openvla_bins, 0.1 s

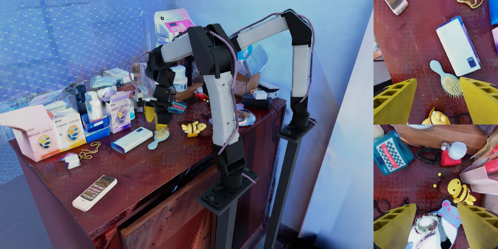R 123 -151 1213, -18 60 78, 67 -51 55, 75. L -116 -7 956, -28 93 23, -49 -35 80, 76. Camera 564, 0 -87 -50

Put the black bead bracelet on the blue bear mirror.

125 129 128 129 130 132 205 123 130 125 127 124 128 205
